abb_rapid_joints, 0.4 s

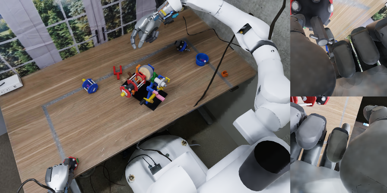R joints 23 -49 -59 -92 43 -46 59, 537 -30 412, -61 65 -45, -68 -13 72, 31, tips -59 -134 236, -57 -173 236, -24 -130 145, -1 -129 144, 15 -131 138. L joints 104 55 -27 -79 65 -35 47, 356 480 54, 47 -11 -88, 87 -10 48, 35, tips -57 146 222, -57 190 222, -26 152 124, -7 162 127, 13 158 114. Camera -15 290 1093, 42 -27 -87, -54 -84 0
T_ROB_R: MoveAbsJ [22.7,-48.6,-58.8,-91.7,42.5,-45.8,59.1], vmax, fine, tool0;
T_ROB_R: g_MoveTo 31.0;
T_ROB_R: Set_thumb [-58.8,-133.5,235.8];
T_ROB_R: Set_index [-56.9,-173.5,236.4];
T_ROB_R: Set_middle [-24.3,-130.2,144.8];
T_ROB_R: Set_ring [-1.3,-129.1,144.3];
T_ROB_R: Set_little [15.1,-131.5,138.4];
T_ROB_L: MoveAbsJ [103.7,54.5,-27.2,-79.4,64.7,-34.8,47.3], vmax, fine, tool0;
T_ROB_L: g_MoveTo 34.7;
T_ROB_L: Set_thumb [-57.0,146.4,222.0];
T_ROB_L: Set_index [-57.1,190.3,221.7];
T_ROB_L: Set_middle [-25.7,152.1,124.4];
T_ROB_L: Set_ring [-7.4,162.0,127.1];
T_ROB_L: Set_little [13.5,157.7,113.7];

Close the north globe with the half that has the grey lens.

T_ROB_R: MoveAbsJ [23.1,-47.9,-59.6,-91.9,41.9,-46.5,59.1], vmax, fine, tool0;
T_ROB_R: g_MoveTo 33.1;
T_ROB_R: Set_thumb [-58.7,-133.7,235.8];
T_ROB_R: Set_index [-56.8,-173.1,236.3];
T_ROB_R: Set_ring [-1.3,-129.1,144.4];
T_ROB_L: MoveAbsJ [104.3,54.5,-28.5,-80.1,64.5,-35.3,46.6], vmax, fine, tool0;
T_ROB_L: g_MoveTo 0.0;
T_ROB_L: Set_thumb [-51.7,156.7,218.7];
T_ROB_L: Set_index [-52.4,179.2,219.0];
